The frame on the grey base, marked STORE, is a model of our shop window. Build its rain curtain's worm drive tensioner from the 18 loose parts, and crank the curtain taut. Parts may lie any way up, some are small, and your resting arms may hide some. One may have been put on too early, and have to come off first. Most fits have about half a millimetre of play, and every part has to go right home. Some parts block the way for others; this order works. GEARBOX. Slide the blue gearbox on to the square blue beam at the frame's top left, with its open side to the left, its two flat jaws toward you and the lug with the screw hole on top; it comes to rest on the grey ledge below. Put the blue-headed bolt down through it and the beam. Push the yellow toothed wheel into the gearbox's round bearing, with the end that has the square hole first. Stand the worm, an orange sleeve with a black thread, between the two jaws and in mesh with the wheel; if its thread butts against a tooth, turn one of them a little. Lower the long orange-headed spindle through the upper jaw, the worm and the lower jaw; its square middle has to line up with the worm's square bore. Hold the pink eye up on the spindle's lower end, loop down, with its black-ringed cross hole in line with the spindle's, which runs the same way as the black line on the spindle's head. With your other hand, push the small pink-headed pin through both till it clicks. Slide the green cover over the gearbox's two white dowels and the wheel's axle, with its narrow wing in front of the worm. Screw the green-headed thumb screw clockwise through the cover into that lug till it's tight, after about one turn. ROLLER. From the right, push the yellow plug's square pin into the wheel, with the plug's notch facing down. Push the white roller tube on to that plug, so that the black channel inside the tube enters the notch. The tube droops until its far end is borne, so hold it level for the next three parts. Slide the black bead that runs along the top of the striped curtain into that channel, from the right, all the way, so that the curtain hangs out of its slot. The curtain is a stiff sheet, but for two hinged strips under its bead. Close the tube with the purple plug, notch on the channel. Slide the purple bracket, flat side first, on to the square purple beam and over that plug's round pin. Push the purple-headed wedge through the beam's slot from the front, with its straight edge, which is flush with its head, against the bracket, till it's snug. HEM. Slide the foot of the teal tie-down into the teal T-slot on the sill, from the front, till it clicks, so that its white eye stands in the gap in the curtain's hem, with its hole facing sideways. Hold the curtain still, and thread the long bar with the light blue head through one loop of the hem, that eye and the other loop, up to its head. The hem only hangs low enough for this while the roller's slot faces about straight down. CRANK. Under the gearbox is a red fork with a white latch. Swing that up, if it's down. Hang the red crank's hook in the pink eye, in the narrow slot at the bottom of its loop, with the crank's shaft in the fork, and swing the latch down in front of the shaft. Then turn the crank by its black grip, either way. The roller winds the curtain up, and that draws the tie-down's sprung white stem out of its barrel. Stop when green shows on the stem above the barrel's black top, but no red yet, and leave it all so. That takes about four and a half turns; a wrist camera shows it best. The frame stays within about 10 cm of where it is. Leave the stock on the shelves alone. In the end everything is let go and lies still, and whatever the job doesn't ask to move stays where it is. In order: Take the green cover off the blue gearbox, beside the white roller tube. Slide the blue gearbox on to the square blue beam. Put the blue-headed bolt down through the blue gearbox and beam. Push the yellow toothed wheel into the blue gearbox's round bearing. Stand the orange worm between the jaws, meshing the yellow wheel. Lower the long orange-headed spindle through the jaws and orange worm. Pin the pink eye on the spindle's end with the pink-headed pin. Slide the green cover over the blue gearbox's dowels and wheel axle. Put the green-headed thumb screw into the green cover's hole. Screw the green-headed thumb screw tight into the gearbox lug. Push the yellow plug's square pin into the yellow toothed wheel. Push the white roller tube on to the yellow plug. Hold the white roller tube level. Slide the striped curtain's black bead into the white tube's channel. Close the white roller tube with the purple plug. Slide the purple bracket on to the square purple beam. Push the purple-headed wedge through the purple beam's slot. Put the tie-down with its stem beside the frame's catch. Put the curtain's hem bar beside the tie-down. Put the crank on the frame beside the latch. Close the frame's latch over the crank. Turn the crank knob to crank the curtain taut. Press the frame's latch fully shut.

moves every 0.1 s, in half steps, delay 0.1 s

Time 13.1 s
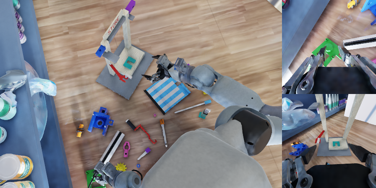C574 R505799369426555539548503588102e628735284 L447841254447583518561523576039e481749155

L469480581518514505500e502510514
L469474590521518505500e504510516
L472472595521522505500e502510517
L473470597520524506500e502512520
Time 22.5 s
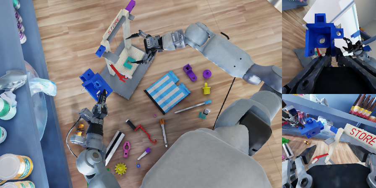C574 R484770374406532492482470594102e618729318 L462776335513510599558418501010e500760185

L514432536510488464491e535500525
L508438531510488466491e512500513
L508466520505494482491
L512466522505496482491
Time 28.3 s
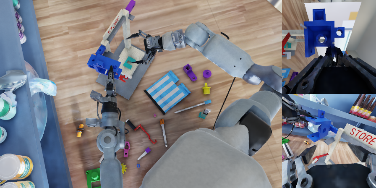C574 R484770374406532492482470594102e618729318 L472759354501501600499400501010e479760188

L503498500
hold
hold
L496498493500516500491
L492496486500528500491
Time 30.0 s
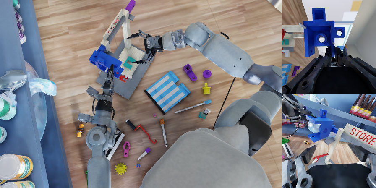C574 R484770374406532492482470594102e618729318 L473758355516501599498400501010e465758190

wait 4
L503500509500502500491
L507500513500506500491
L508500514500506500491
L507500513
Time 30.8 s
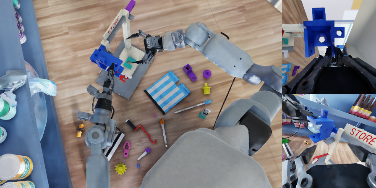C574 R484770374406532492482470594102e618729318 L473758357519501598499400501010e464757192

L508500514e485496514
L508500514e484496515
L507500513
L504500507
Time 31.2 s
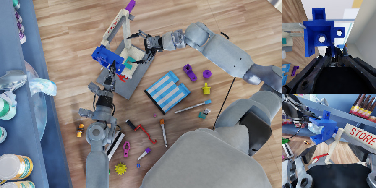C574 R484770374406532492482470594102e618729318 L475758359520501598499400501010e462757194

hold
hold
hold
L503500506
L505500511
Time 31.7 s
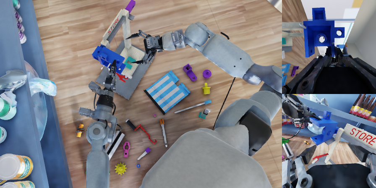C574 R484770374406532492482470594102e618729318 L475758360519500598498400501010e463757196

L508500514
L507500513
L507500510e483494511
L503500506e481494506
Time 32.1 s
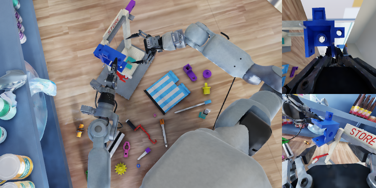C574 R484770374406532492482470594102e618729318 L477758363519500598498400501010e463757197

hold
hold
hold
L500500500500500500514
L500500500500500500512
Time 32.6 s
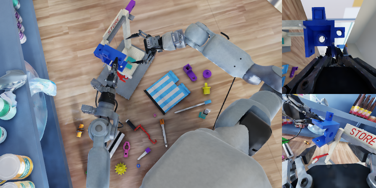C574 R484770374406532492482470594102e618729318 L477758363519500598498400501011e461757198

L500500500500500500510
L501504499
L501504499
L501504499
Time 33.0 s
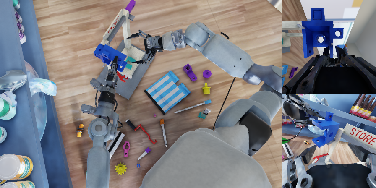C574 R484770374406532492482470594102e618729318 L477758363519500598498400500021e461756197

L501504499
L501504499
L501504499
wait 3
L497502476500502500516
L490502452500502500516
L484500439500500500511
L486494439
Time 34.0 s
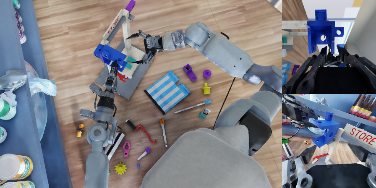C574 R484770374406532492482470594102e618729318 L475759355520501598498400501036e460756192

L480498461511492512500
L474506484519484523500
L473522489519484526500
L478532485516484526500
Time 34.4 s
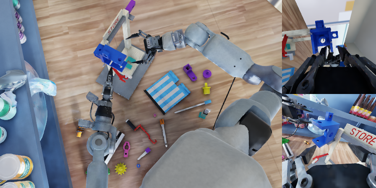C574 R484770374406532492482470594102e618729318 L471759350512492599512401490036e461755185

L477536478516484529500
L481536474515486530500
L483540467512486530500
L483540461512486530500e522504485
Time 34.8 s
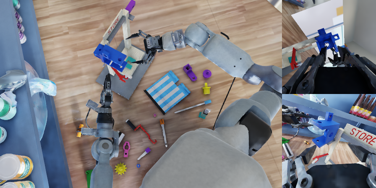C574 R484770374406532492482470594102e618729318 L466765345504482598535408482036e464756183

L486548453510488531500e520502481
L480550450509488533500
L483550444506490536500
L486552442503492535500
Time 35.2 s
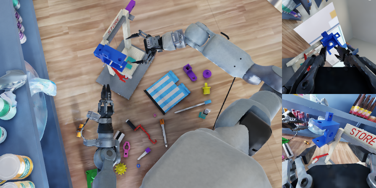C574 R484770374406532492482470594102e618729318 L464773335502475597558421479036e466756179

L493536460501496521500
L496534460501498521500
L499536449502498528500
L496542452499496523500e518498478
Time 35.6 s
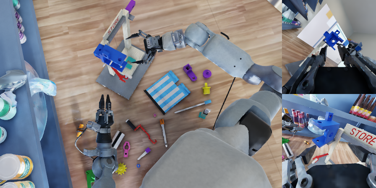C574 R484770374406532492482470594102e618729318 L463780326504474596572434479036e466755175

L500542450498498521500e523498475
L497538445499498525500
L493540446496498525500
L497540445495498524500
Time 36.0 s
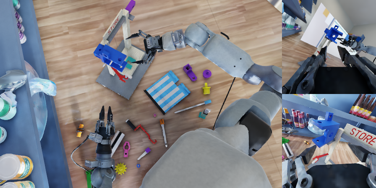C574 R484770374406532492482470594102e618729318 L464788315507476597582447481036e469753170

L502540443495500524500e525494465
L502544441492502524500e534494466
L496542440491500522500
L499538438492502524500
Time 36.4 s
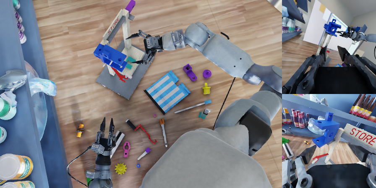C574 R484770374406532492482470594102e618729318 L465796304512482598590461482036e472752163

L503538439491502522500e521486464
L506540442488504522500e531488463
L506538439489502521500
L505534441489504521500
